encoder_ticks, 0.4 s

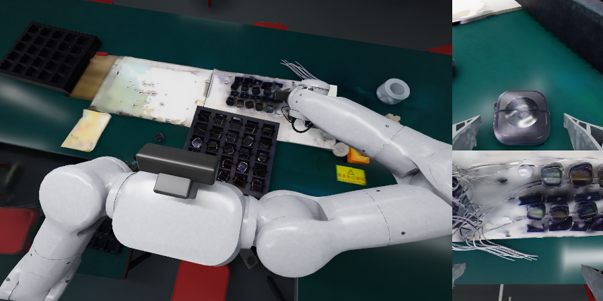R joints 36 -26 -50 -120 -44 -14 48, 465 -250 249, 59 -3 -81, 5 100 0, 82. L joints -25 66 69 -106 -14 -14 -35, 164 280 16, 70 -43 -57, -52 -85 0, 61. Camera 27 -74 864, 27 5 -96, 20 -98 0
2452,1749,1485,683,1546,1884,2595,82,1760,2794,2838,844,1883,1893,1653,61

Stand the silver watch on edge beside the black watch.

2452,1749,1485,683,1546,1884,2595,83,1748,2793,2847,854,1888,1894,1656,19
